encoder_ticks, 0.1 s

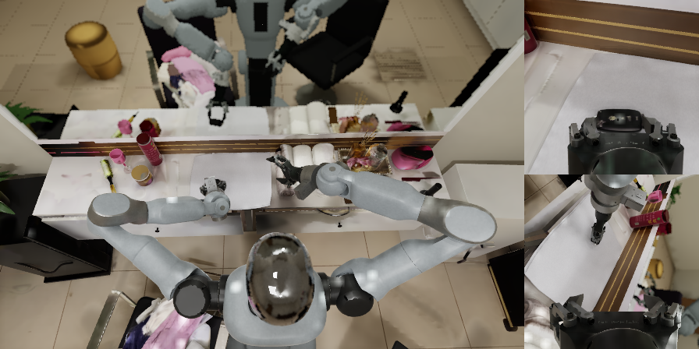R joints -98 -44 75 127 39 -11 -21, 448 -18 261, 51 59 -63, 48 41 78, 91. L joints 137 37 -74 -124 -134 -17 -64, 514 244 26, 67 18 -72, 26 -97 0, 69. Camera -102 38 1234, 48 -2 -88, -3 -100 0
935,1550,2899,3489,2497,1925,1807,91,3604,2472,1201,638,522,1854,1316,69

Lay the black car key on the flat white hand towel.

935,1550,2899,3489,2497,1925,1807,92,3610,2474,1204,641,527,1850,1319,35
